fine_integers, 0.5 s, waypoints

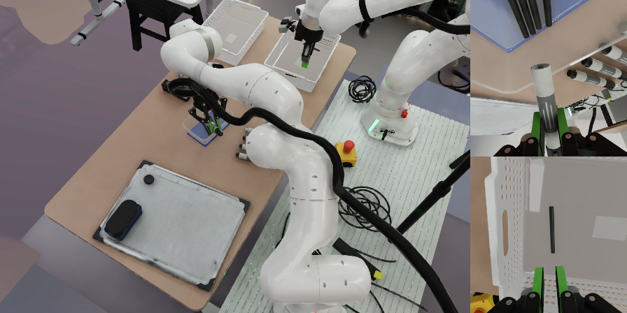R 338 -362 93, -1 9 -100, 15 -98 -9, 17. L 476 76 109, -52 34 -78, -61 -79 7, 19. Camera 50 710 1151, 26 -46 -85, -87 -49 0
33808,-36236,9296,-30419,-2303,66,1660,47573,7581,10915,-26652,9519,9606,1864

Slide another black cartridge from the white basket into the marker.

33852,-36190,2021,-30434,-2330,112,1678,47587,7629,10880,-26652,9519,9606,0
